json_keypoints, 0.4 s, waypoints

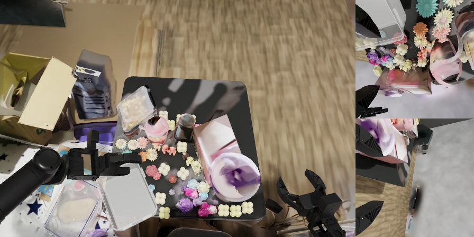R 379 -327 227, 92 29 -27, 30 -95 2, 91. L 402 198 144, 21 -79 -57, 15 -55 82, 94. Camera 59 42 1137, 49 2 -87, 5 -100 1
{"right": {"points": [268.4, -361.4, 258.8, 362.2, -274.1, 225.9, 395.6, -380.1, 227.8]}, "left": {"points": [376.7, 292.9, 212.5, 410.6, 166.2, 190.8, 393.6, 229.4, 97.0]}}

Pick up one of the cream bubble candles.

{"right": {"points": [318.9, -310.4, 284.3, 384.9, -219.7, 224.9, 435.9, -281.8, 244.4]}, "left": {"points": [376.6, 292.9, 212.5, 410.5, 166.2, 190.7, 393.4, 229.4, 96.9]}}
